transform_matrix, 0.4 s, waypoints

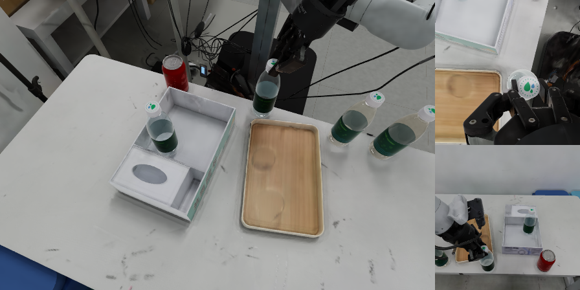R 286 -62 181, 24 -29 -93, -77 -63 0, 32. Camera 685 126 595, -34 -31 -89, -68 74 0
matrix: 0.587 -0.774 0.238 0.286 -0.719 -0.633 -0.287 -0.062 0.373 -0.002 -0.928 0.181; gripper: 0.032

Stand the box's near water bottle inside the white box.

matrix: 0.586 -0.774 0.239 0.286 -0.719 -0.633 -0.287 -0.065 0.374 -0.003 -0.927 0.211; gripper: 0.021
